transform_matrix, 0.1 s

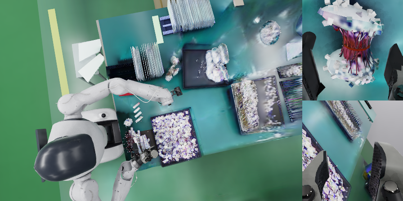R 429 -130 213, 89 44 12, 17 -57 81, 39. L 602 207 52, 18 3 -98, 23 -97 1, 59. Camera 440 71 1373, 2 12 -99, 98 -19 0
right matrix: -0.419 0.169 0.892 0.429 0.698 -0.569 0.435 -0.130 0.581 0.805 0.121 0.213; gripper: 0.039
left matrix: 0.956 0.232 0.178 0.602 0.230 -0.973 0.033 0.207 0.181 0.010 -0.983 0.052; gripper: 0.059

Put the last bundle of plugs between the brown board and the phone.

right matrix: -0.420 0.168 0.892 0.429 0.698 -0.569 0.436 -0.130 0.581 0.805 0.121 0.213; gripper: 0.040
left matrix: 0.958 0.229 0.173 0.600 0.226 -0.973 0.038 0.208 0.177 0.003 -0.984 0.030; gripper: 0.057
